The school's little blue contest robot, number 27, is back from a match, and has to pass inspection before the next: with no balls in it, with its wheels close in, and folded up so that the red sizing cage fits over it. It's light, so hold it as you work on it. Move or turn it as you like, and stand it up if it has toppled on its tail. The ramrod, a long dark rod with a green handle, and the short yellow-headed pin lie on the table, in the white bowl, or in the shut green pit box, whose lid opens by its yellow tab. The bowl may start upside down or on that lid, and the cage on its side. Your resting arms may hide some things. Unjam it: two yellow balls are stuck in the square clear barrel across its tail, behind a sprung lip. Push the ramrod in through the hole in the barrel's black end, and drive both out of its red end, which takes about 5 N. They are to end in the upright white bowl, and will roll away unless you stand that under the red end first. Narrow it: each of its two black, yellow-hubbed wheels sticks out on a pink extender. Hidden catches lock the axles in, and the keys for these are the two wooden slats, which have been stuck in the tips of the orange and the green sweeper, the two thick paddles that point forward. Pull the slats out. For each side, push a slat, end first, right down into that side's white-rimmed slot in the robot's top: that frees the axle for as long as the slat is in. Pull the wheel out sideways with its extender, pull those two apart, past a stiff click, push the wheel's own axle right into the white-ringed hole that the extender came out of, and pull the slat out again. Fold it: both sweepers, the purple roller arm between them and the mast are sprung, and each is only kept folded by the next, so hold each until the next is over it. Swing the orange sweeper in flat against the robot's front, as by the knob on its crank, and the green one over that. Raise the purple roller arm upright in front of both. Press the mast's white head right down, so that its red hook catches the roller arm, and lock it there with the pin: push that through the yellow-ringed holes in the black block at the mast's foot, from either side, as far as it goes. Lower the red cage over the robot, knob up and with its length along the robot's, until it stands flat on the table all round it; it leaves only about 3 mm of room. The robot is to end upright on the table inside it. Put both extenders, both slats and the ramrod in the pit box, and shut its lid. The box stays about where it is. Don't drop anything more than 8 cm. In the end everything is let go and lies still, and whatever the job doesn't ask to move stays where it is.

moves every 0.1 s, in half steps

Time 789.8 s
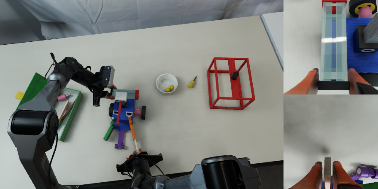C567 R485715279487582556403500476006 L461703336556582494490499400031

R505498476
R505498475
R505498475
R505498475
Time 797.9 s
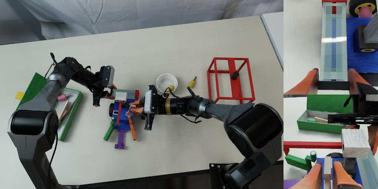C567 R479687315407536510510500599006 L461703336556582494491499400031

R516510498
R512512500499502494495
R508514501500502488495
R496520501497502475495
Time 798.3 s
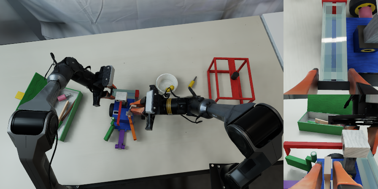C567 R480686315407535509510500599006 L461703336556582494491498400031

R486524502497502465495
R479534505495502461495
R479542505497502461495
R490550503498502469495
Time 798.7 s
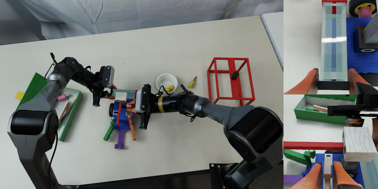C567 R476690316414551509510500599006 L461703336556582494490499400031

R500556500497502477495
R506554499496502481495
R510550497498502484495
R512542498498502486495
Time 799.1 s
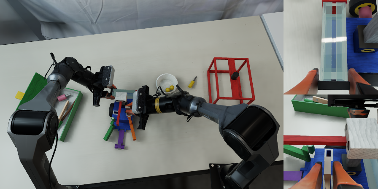C567 R475693316416554508510500600006 L461703336556582494490499400031

R512538498498502488495
R512536498498502488495
R513536496498502488495
R513536496498502488495
R513538496498502488495
R513534496498502488495
R513532496498502488495
R508520499499500494495
R504508501500500498495
R502508498500500498515
R504512499501500496515
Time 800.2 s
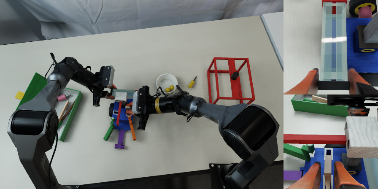C567 R476695315417555508510501599014 L461703336556582494490499400031

R504512499501500496510
hold
R496492501
R496490501
R514480500
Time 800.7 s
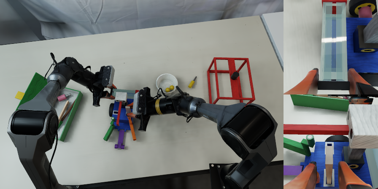C567 R477696315418557508510501599019 L461703336556582494490499400031

R534468499
R547468496500500500540
R549476497498500498540
R551500497499498496540
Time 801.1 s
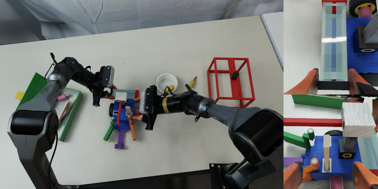C567 R484693315419558509511500599060 L461703336556582494490499400031

R554520501499498494526
R568548505497498490513
R578566508498498486500
R568564507500498486500
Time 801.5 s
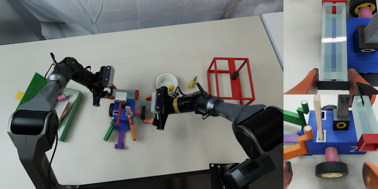C567 R495701317423563509512500599079 L461703336556582494491499400031

R552552505500496488500
R528528502501496494500
R512512500
R504504497
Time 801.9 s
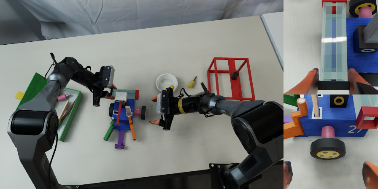C567 R500706318426567509511499599079 L461703336556582494491499400031

R503500496
R501500496
R501500496
R501500496
hold
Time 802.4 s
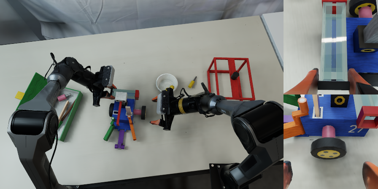C567 R500706317426566509511499599079 L461703336556582494491499400031

hold
hold
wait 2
R492506501
R486512502
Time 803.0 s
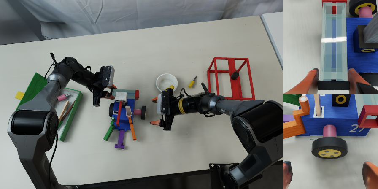C567 R500706317426566508511500599079 L461703336556582494491499400031

R471522504
R458526509
R456526512
R460524515504502503500
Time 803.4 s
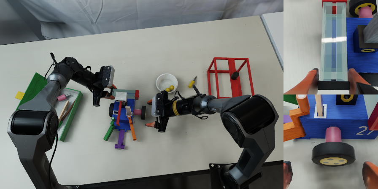C567 R495711316425566506509501600079 L461703336556582494491499400031

R468518514
R474512513
R482504512
R488498511
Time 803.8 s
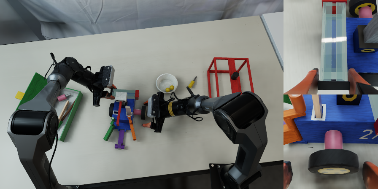C567 R492714317425566506510501600079 L461703336556582494491499400031

R493496509
R493496509
R495496507
R495496507
R495498507
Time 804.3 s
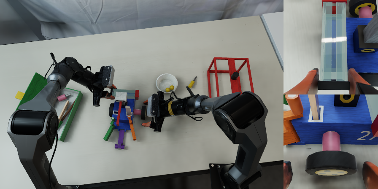C567 R491714318425566507510501599079 L461703336556582494491499400031

R497498506
hold
hold
R500500500502500500460
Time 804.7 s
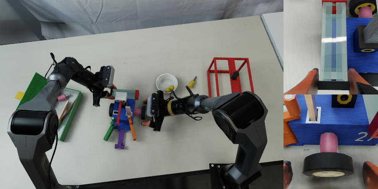C567 R491714319425566508511500599072 L461703336556582494491499400031

R500500500502500500460
R500500498500500500460
R500500498500500500460
R500500498500500500460
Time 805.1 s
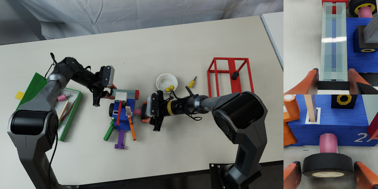C567 R491714319425566509510499599057 L461703336556582494491499400031

R500500498500500500460
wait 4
R508500497
R517498496
R533498494
R547498492
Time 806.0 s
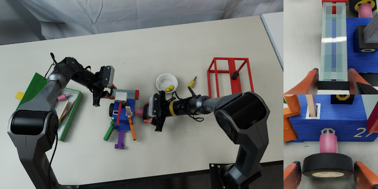C567 R494714318425566509512500599057 L461703336556582494491499400031

R545496492
R539496493
R523496495
R510494497
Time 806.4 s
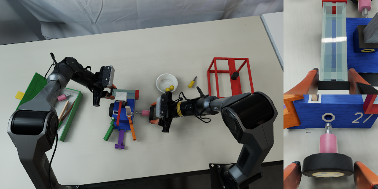C567 R499714318425566509512500599057 L461703336556582494491499400031

R502494498
R500494498
R500494498
R500494498
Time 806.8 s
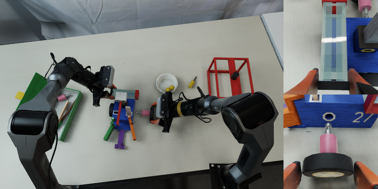C567 R500714317425566509511499599057 L461703336556582494491499400031

R500496500
R500496500
R498496500
hold
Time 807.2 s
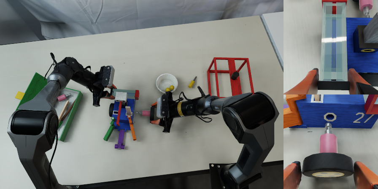C567 R500713317425566508510499599057 L461703336556582494491499400031

hold
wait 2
R514482504504502503490 L500500500500500500524
R529464506505504507490 L500500500500500500524
R545444510508506513490 L500500500502500500519
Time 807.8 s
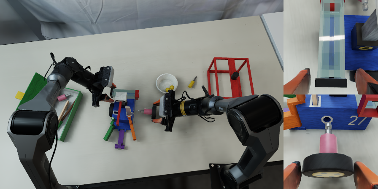C567 R503709318423563511512497599057 L460704335555583493491497400052

R555432511512506518490 L505496505
R547440508510504515490 L493478507510498499500
R538452505509502511490 L480458511516494502500
R520474501503500506490 L468446512522490503500
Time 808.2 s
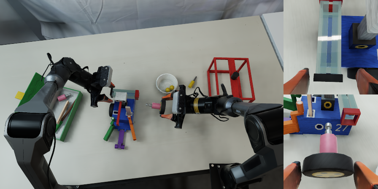C567 R510699320419556517515492599057 L459700335555583496493500400053

R510490499 L464442515524488505500
L478450511521494507500
L497456508517500508500
L522422505526504514500
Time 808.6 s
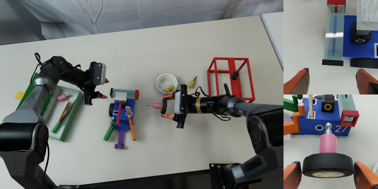C567 R511699320418555517514491599057 L455692335552585506495509401053

L540386505536508517500
L559366512543506512492
L566366519546502504492
L566406517533498496500
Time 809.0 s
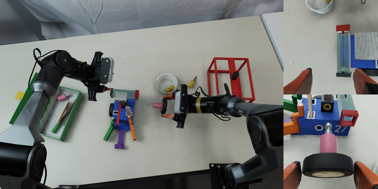C567 R511699320418555517515492599057 L464673336548586520490528404046

L565442515523498491500
L586486504508500489500
L608514492498502488500
L625544470485504488500
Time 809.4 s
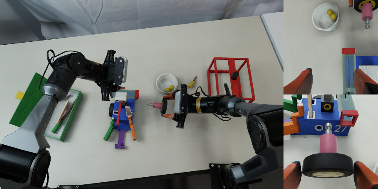C567 R511699320418555517515492599057 L477671334551583522490531405046

L629570455477506493500
L612578447474506497500
L597576442476506501500
L573558453482504502500
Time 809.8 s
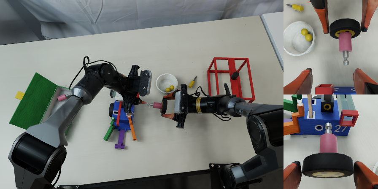C567 R511699320418555517515492599057 L494684324551586506485516402046

L555544463488504500500
L535524482494502499500
L521510495
L514502504
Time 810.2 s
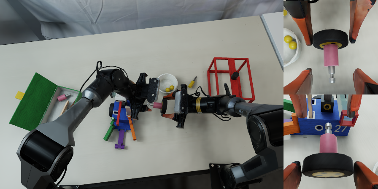C567 R511699320418555517515492599057 L498688320550587501482511402046

L511498506
L511498506
L511498506
L509498507
L507498505
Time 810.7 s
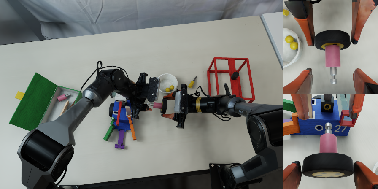C567 R511699320418555517515492599057 L498689320550586501483511402046

L506498503
L504496503
L502496500
hold
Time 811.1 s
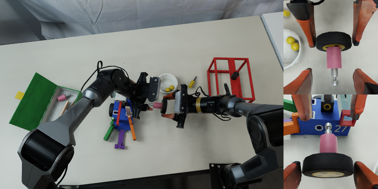C567 R511699320418555517515492599057 L499689321551586502484512402046

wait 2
L508512501
L516524500500498500500
L526540500
L531552498500496500500
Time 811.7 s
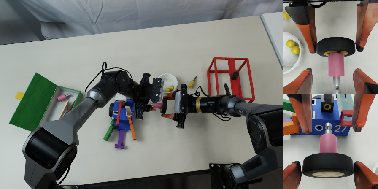C567 R511699320418555517515492599057 L502692321551586503484513402046

L523550497
L517544496
L506528497
L501516496
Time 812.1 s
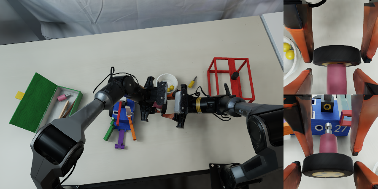C567 R511699320418555517515492599057 L506697321551586504486513402046

L497510496
L495508495
L495508495
L497508496
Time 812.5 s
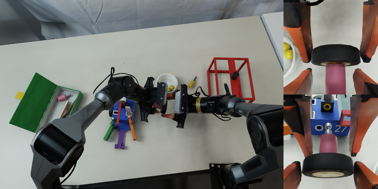C567 R511699320418555517515492599057 L505698321551586504486512402046

L496504497
hold
hold
hold
